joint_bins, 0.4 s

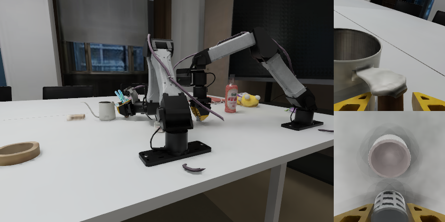R joints 61 132 110 -71 1 -22, 213 72 33, -1 -4 -100, 99 -13 -1, 26. L joints -11 133 52 75 -54 -17, 486 354 56, 73 68 -5, 68 -70 21, 32. Camera -404 538 219, 88 -43 -21, -44 -90 0

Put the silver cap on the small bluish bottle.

122 85 95 163 107 150 42 111 100 98 131 132 113 88
